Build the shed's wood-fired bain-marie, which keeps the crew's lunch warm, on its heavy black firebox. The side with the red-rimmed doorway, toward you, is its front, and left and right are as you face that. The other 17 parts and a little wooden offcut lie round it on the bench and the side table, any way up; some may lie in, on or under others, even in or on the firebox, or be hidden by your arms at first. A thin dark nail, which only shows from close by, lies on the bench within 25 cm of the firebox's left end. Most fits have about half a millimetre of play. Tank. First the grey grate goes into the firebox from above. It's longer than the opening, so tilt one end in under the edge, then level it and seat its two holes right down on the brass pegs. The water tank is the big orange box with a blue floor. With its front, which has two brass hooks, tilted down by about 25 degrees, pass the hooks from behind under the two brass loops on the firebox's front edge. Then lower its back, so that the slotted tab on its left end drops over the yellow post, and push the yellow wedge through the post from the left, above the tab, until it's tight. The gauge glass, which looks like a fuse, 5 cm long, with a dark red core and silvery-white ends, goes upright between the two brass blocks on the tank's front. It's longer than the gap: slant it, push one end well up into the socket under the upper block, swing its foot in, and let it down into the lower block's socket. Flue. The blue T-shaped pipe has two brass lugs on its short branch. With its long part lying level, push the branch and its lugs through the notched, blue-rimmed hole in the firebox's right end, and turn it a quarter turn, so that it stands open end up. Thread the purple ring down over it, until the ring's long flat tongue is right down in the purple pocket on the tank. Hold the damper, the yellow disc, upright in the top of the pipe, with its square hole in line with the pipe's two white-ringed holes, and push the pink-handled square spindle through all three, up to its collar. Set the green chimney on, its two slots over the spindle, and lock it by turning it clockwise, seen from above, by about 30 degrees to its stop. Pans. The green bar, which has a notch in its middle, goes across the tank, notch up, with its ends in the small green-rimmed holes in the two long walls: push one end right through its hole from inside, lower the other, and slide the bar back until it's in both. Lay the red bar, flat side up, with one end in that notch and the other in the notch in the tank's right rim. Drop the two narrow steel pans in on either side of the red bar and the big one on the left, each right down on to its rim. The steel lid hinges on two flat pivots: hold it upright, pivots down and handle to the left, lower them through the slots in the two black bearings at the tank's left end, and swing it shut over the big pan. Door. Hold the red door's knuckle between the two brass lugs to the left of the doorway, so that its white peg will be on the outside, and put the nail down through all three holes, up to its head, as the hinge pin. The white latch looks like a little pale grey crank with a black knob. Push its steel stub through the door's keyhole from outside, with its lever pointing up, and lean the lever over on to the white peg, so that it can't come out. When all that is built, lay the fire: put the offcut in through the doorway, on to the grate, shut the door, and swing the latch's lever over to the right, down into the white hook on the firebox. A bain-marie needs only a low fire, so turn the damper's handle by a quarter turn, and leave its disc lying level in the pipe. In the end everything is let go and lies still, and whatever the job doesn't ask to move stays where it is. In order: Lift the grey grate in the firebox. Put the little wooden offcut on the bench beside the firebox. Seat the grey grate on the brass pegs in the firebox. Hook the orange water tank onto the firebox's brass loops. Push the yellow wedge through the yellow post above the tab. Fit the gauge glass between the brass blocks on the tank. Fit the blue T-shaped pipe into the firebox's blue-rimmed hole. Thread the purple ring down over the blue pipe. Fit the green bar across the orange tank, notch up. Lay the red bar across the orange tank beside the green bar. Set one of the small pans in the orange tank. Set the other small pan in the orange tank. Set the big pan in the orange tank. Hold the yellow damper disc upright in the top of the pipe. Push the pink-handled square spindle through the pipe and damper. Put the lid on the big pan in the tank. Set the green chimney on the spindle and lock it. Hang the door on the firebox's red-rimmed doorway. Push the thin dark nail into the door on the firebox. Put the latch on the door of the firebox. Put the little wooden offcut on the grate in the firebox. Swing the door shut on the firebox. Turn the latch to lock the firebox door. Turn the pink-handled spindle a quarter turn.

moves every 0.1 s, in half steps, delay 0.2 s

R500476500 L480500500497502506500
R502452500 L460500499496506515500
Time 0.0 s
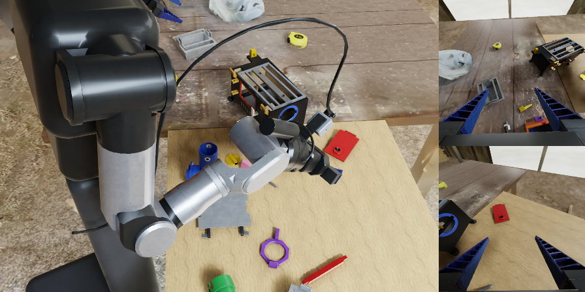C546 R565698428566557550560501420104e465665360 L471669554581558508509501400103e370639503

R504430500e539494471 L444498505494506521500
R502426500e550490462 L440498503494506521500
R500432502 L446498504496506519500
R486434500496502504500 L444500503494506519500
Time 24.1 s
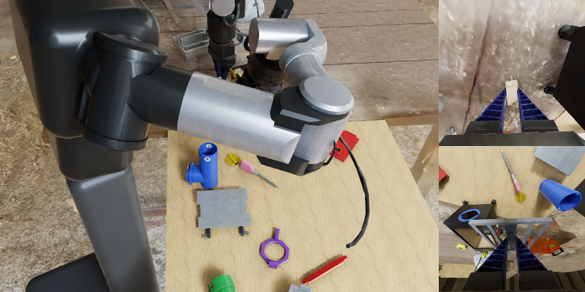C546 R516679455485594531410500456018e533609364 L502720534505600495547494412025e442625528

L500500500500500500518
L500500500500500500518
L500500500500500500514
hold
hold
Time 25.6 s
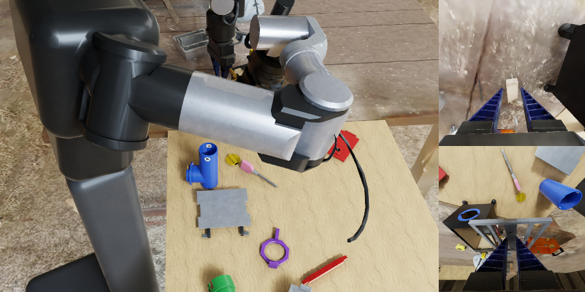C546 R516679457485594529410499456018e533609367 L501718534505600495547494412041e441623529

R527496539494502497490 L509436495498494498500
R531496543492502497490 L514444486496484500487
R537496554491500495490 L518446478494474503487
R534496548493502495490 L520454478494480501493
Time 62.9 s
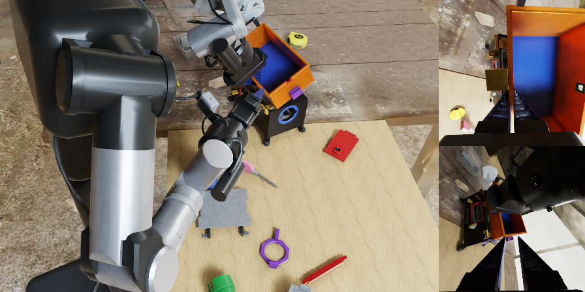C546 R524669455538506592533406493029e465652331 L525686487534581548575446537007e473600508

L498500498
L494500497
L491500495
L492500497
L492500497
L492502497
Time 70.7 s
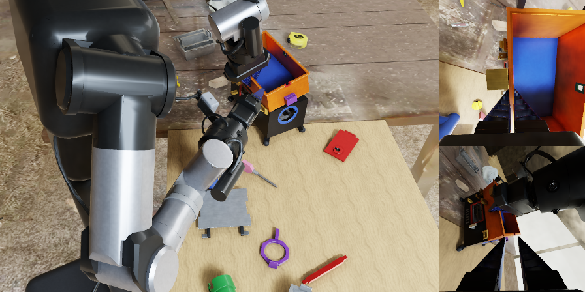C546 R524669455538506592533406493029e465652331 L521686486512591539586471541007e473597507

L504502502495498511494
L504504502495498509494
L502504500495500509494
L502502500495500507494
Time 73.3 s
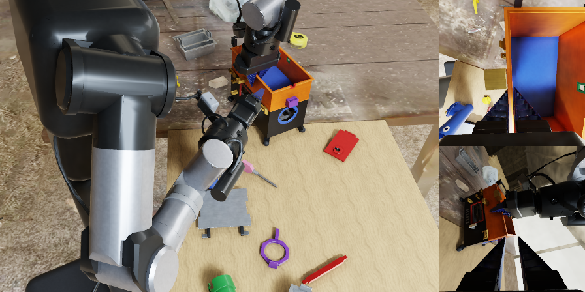C546 R524669455538506592533406493029e465652331 L523686486492595529590494543017e476599503

hold
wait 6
R502496484498498484500 L501480494
R504490469494498468500 L503458488
R508498463493500471500 L510434483
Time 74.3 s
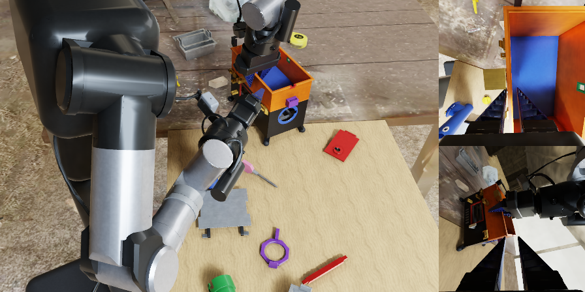C546 R523668455538505593530405493029e463652331 L522686486491595529590495543024e476598503

R506498467493500473500 L510426485498502498500
R507498473493500477500 L511436489
R507496471495500474500 L500450516492516501526
R506494467494498466500 L489456542487530506526
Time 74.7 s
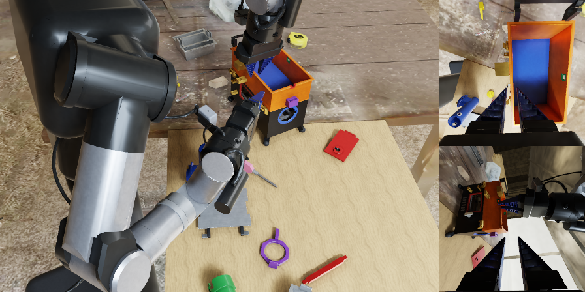C546 R524666449537501593509400498029e453652333 L523674483491595529590496543024e476593503

R510498465492500465500 L482466554485532506514
R510498467492500465500 L480480551485532506500e458478553
R507498473494498466500 L474494555486530504500e456484552
R507498477496498466500 L473502558488532503500
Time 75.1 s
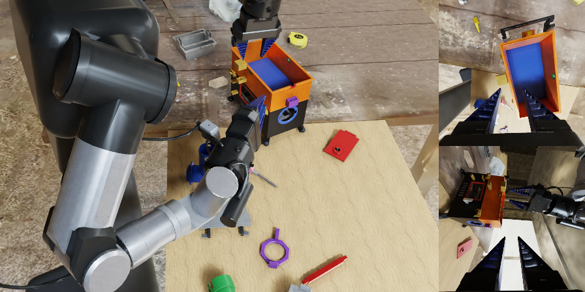C546 R525665443535497594487401502029e447652336 L521667490492597523597502526049e471589510

R506498481496500464500 L464516555486532504500
R508496485496500464500 L464520553486530502500
R507498491498500480500e512504499 L476512533492518501500
R505500493498500482500e514502496 L475514529494518501500
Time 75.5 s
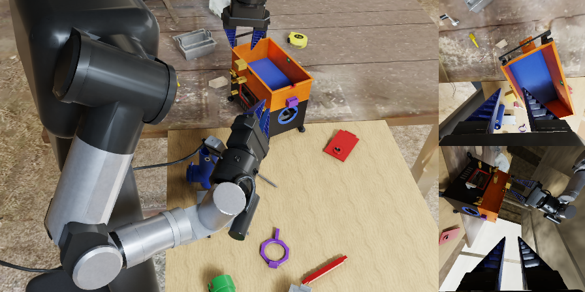C546 R525663439531491594457410505029e445654340 L514668503493599513600507498049e460588522

R500500496497498472500 L466520538492528499500
R504498496499498478500 L468518538494520499500
R505500495500500480500 L469520532494520499500
R504500498499500474500 L462524539492526499500
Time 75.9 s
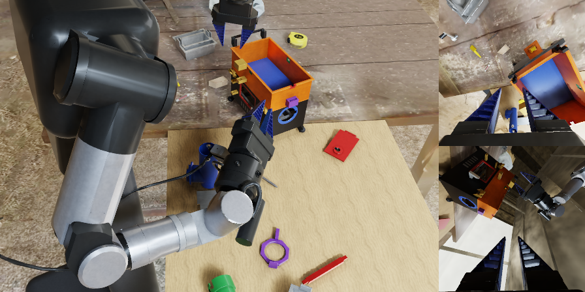C546 R526663437528487595442419506029e447656341 L507672511494599509598507482049e452589528

R504500498499500478500e522504495 L464522536494520501500
R506498497499498478500e525502491 L453528544498518502500
R500502500497496476500 L434538558500522504500
R504500500499498478500 L427542563501518510500
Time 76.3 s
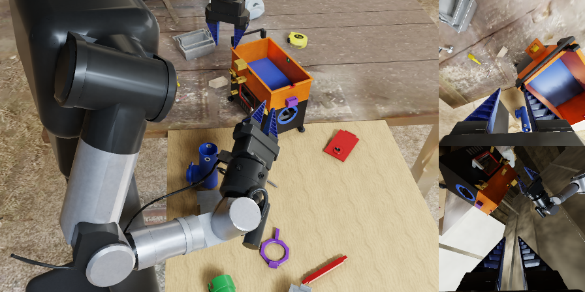C546 R526662437525483595429430506029e450657343 L504674515500600503593501464053e445590532

R500500500500500500500 L500500500500500500500
R500500500500500500500 L500500500500500500500
R496500500499500494500 L496504502
hold
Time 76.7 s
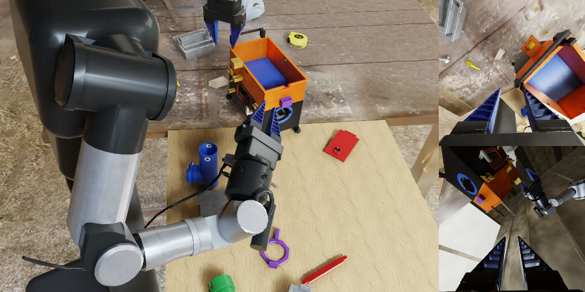C546 R527662437522481596422437506029e452658343 L504675516504600499588496454051e441590534

hold
hold
hold
R494490517494496499500 L504480498
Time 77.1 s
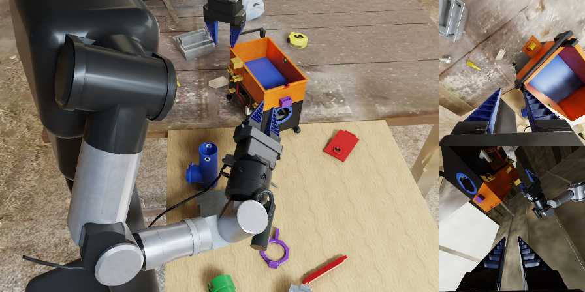C546 R526662437522481596421439506029e453658343 L503675517503600500589497454051e441590534

R488480534486492498500 L509460495
R476462553479488494500 L496440504500504500500
R471452566475486493500 L482432516500510498500
R469456564477486493500 L463468530500514498500
R471466558481488492500 L456506533500518498500
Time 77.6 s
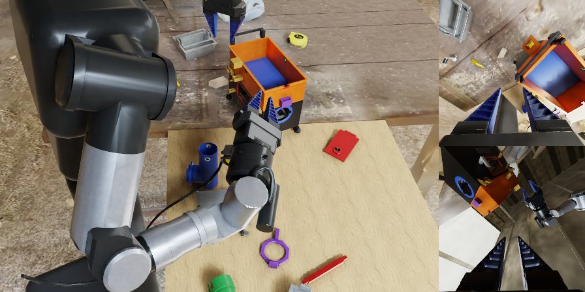C546 R525660443518492598421440510029e456656339 L503669516501600500588499453051e441588534

R474474553481488494500 L450524534500518500500
R474480553481486496500e637442466 L452530534502518500500
R472486556479486494500 L451538532502518500500
R472490552481488494500 L455538527500514502500
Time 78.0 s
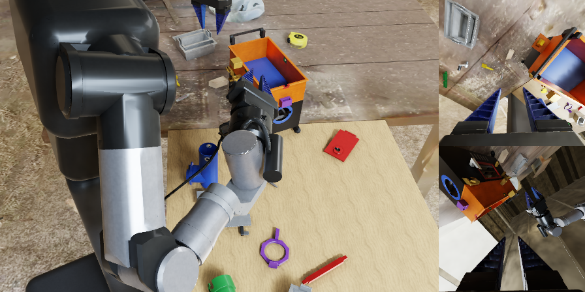C546 R520653456510510599418445513029e476649329 L493668524502600500581499441051e431586537

R469488560479486492500e533532559 L457542527500514502500
R471490566475486493500e524552582 L459546529500516500500e462518506
R484486552481490496500 L461542525500514500500e466518506
R484498548483490496500 L466542522500512498500
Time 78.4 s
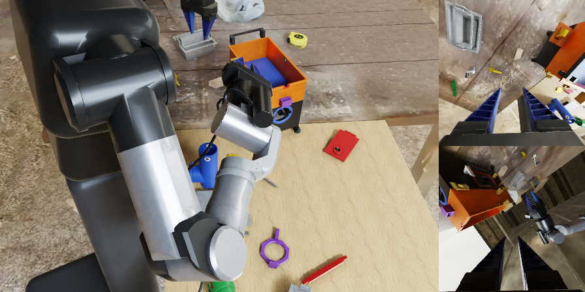C546 R515653467501526597415450514029e492647334 L483677530501600501573500431051e423587538

R480506555479490494500 L465546524500514498500
R480510551479490496500 L463548525500512502500
R480512549481490496500 L464550522500510502500
R482524550479490494500 L467554524500512500500
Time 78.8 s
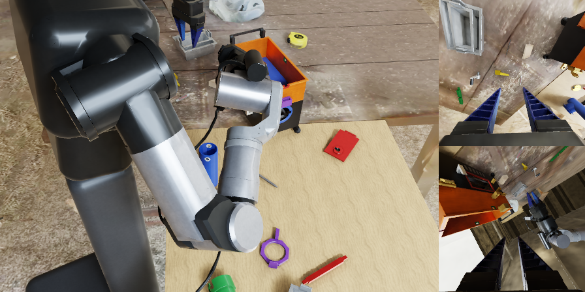C546 R511653478496540592412454515029e500652349 L475686535501600500565500424051e418590539

R482522548481490496500 L467552524500510500500
R486518538486492498500e515500561 L473548523500508500500
R489514527490494497500e507500545 L476542521502508500500
R492512519492496499500 L480536514502506500500
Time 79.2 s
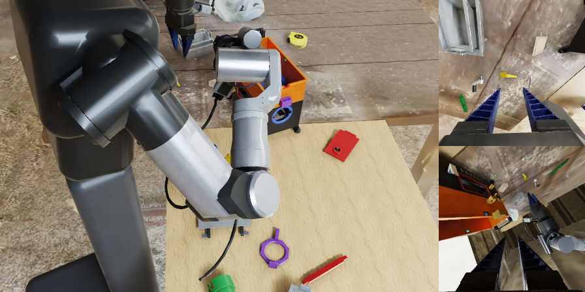C546 R507657487491552585410459515029e507651364 L469697539500600500559500419051e415593540

R494510515492498499500 L485528510500504500500
R495508511 L491520509
R497504506 L495516509500504500500
R500502500 L495514507
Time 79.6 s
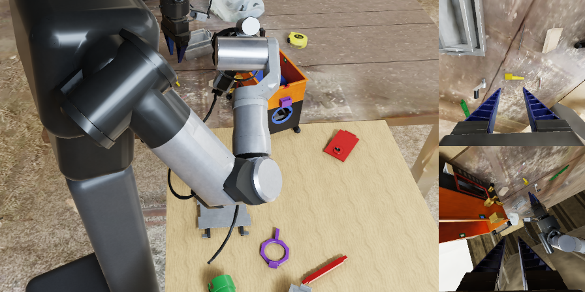C546 R506659491489557582409461515029e509650370 L465704541499600500555501417051e414595540

L495512507
L497510506502502500500
L499510506
L498510504500502498500
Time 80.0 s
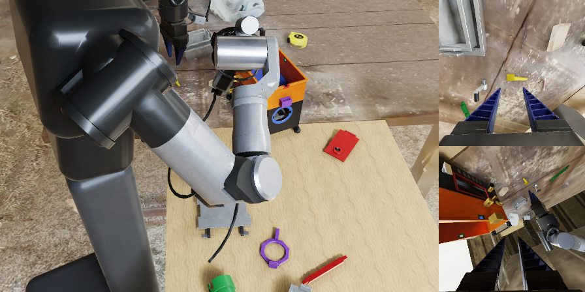C546 R506660491489557582409461516029e509650371 L463707542499600500554501416051e414596540

L497508506
L496506504
L500502504
L502498502
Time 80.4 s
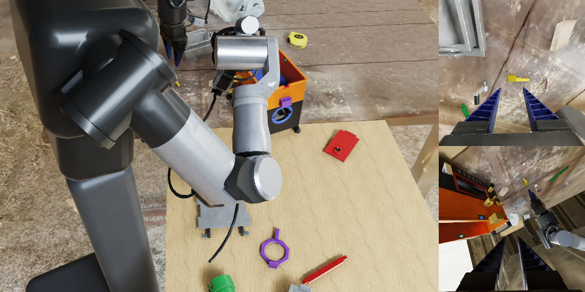C546 R506660491489557582409461516029e509650371 L462708543499600501553501415051e414597540

L504498502
L504498502
L504498502
L504498502
L504498502
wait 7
L500516500
L500532500500496500500
L496542498
L494538501500496502500
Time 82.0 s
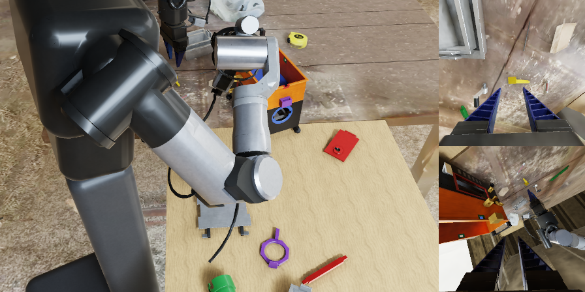C546 R506660491489557581409461516029e509650371 L463710544500600501553500415051e415598540

L494528499
L494522499
L494522499
L494520499
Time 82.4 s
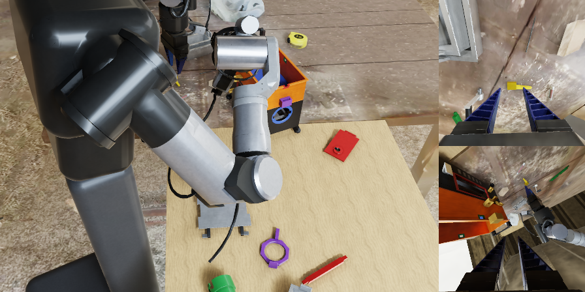C546 R506660491489557581409461516029e509650371 L463717544500600501555501416051e417602540

L494516499
L494514499
L494510499
L494510499
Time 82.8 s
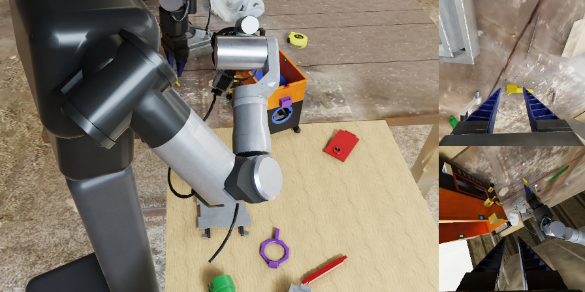C546 R506660491489557581409461516029e509650371 L463719544500600501555501417051e418604539

L496512498
L496510498
L496508498
L496508498
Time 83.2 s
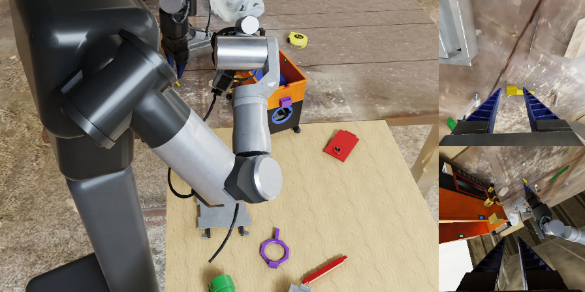C546 R506660491489557581409461516029e509650371 L463721544500600501555501417051e419605539

L496506498
L496504498
L496504498
L496504498
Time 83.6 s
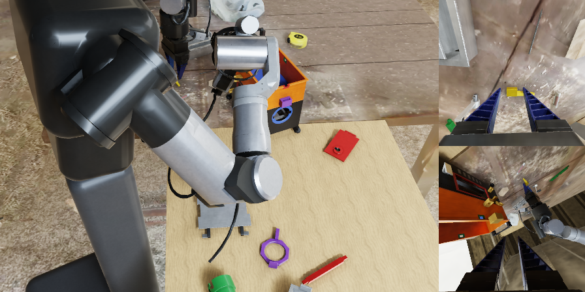C546 R506660491489557581409461516029e509650371 L463722544500600501555501417051e419606539

L494502499
L494502497
L494504497
L494504499
L494502499
L496502498
L496502498
L496502498
L496502498
L496502498
L496502498
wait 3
L500500500498500500460
L500500500498500500460
L500500502500498500464
L502500500500500498478
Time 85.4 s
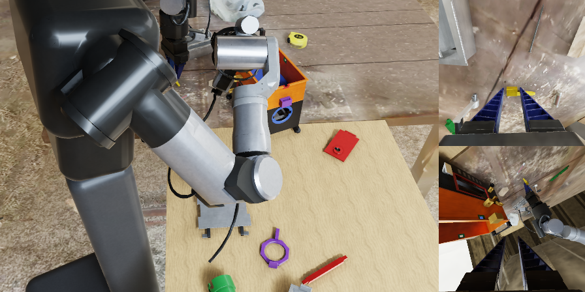C546 R506660491489557581409461516029e509650371 L463722543499600500555500416030e419606539

L502500500500500498478
L502500500500500500478
hold
hold
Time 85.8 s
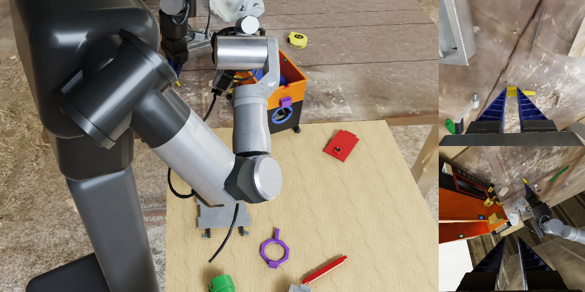C546 R506660491489557581409461516029e509650371 L463722543500600500555500417024e419606539

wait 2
L504476500
L504452500502500498490
L527442505508502483490
L543446505515504472490
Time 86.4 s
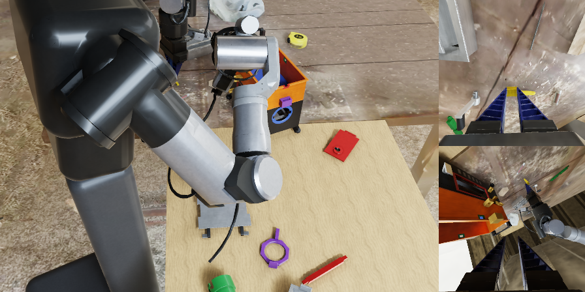C546 R506660491489557581409461516029e509650371 L462720543499600500556501417023e418604539

L548460498514504468490
L552470496514506468490
L548476496516506468490
L546476499516506468490
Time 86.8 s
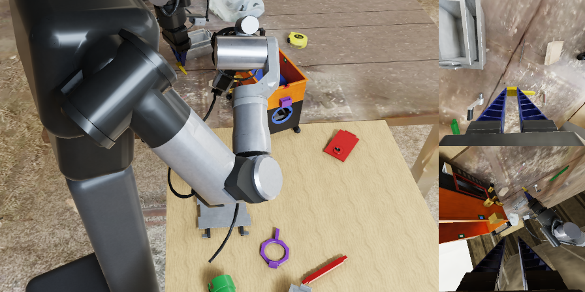C546 R506660491489557581409461516029e509650371 L470711545518598511554499416023e411597540

L544476497514504468490
L544474499516504468490
L544476497516506468490
L544478497514504468490
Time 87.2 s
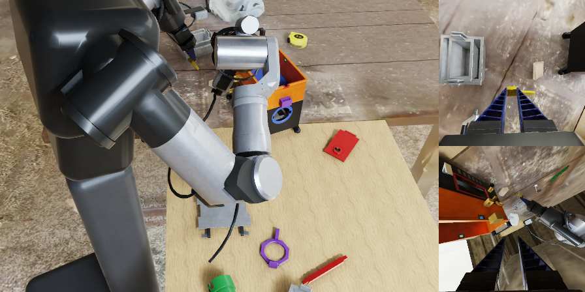C546 R506660491489557581409461516029e509650371 L480706546541588522551498414023e407596539

L544478499514504468490
L544478499516504468490
L542478499517504470490e477552493
L542480499517504470490e477558489
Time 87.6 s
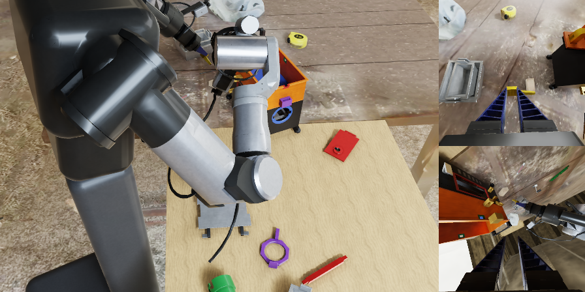C546 R506660491489557581409461516029e509650371 L490700546562572531548496412023e403601538

L543478505516502468490
L541478507516502468490
L543478507516502468490
L541478509517502470490
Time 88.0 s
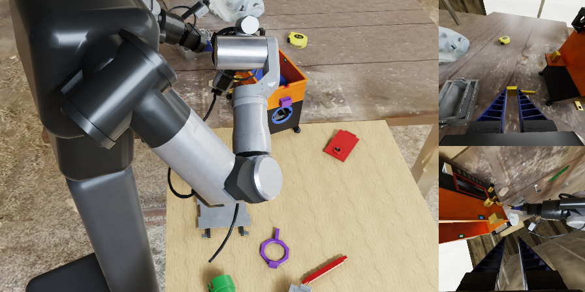C546 R506660491489557581409461516029e509650371 L500695546578551536544497410023e400613536

L541478509517502470490
L541478509518502468490
L537482508517500472490
L531486510513500476490
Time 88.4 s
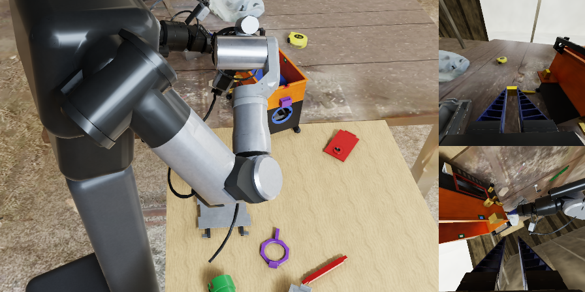C546 R506660491489557581409461516029e509650371 L508691546588529538541498409023e399624533

L527484509510500481490e509542477
L517490508507500489490e504524485
L510494503503500494490
L512496497504500496490
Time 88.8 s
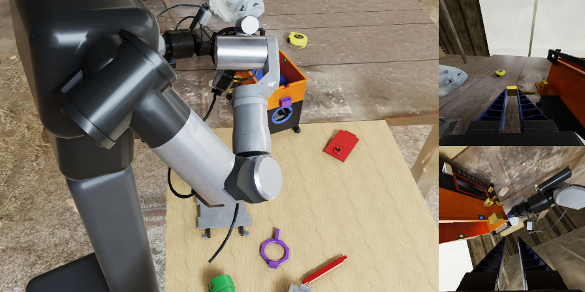C546 R506660491489557581409461516029e509650371 L516687546592508539539499408023e402635527

L513494492503500494490
L511494495504500496490
L509496495504500498490
L509494495504500496490
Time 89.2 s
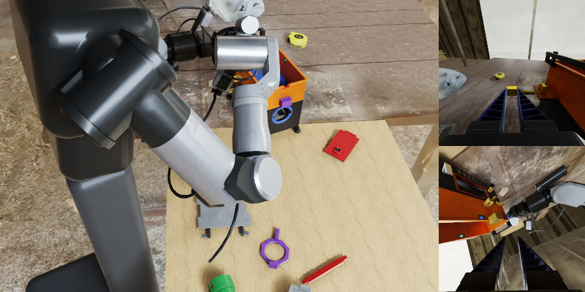C546 R506660491489557581409461516029e509650371 L517686545592504539539499408023e403638525

L509496495
L509496495502502496490
L508496497
L506496497
